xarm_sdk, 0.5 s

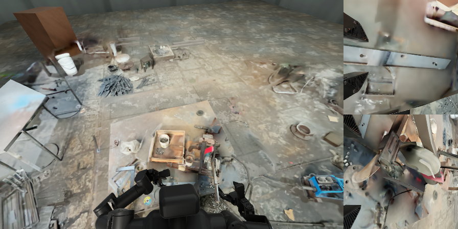R 268 -340 234, 79 19 -58, 24 -97 1, 108. L 342 78 58, 4 -41 -91, -100 -9 0, 55. Camera -62 7 1299, 68 0 -73, -3 -100 -3
right.set_servo_cartesian([267.6, -340.1, 234.2, 178.8, -54.4, 15.1])
right.set_gripper_position(850)
left.set_servo_cartesian([342.4, 78.0, 58.2, -180.0, -24.5, -84.8])
left.set_gripper_position(431)

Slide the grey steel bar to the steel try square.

left.set_servo_cartesian([342.2, 58.3, 43.6, -180.0, -23.1, -88.5])
left.set_gripper_position(428)
